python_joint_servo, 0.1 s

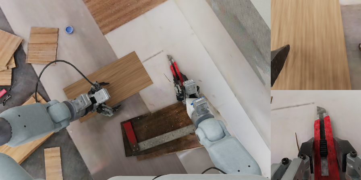R joints -67 76 -1 60 14 11 2, 448 -90 13, 80 31 -51, 36 -93 0, 27. L joints 21 -44 84 -69 -50 -19 1, 368 156 20, 38 -60 -71, -87 -49 -5, 95. Camera 125 73 1330, 20 0 -98, 1 -100 0
right.servo_j([-1.171, 1.329, -0.022, 1.040, 0.249, 0.197, 0.036])
right.gripper.move(0.027)
left.servo_j([0.364, -0.775, 1.474, -1.204, -0.872, -0.333, 0.023])
left.gripper.move(0.095)

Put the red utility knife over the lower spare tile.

right.servo_j([-1.171, 1.329, -0.023, 1.040, 0.249, 0.197, 0.038])
right.gripper.move(0.000)
left.gripper.move(0.096)
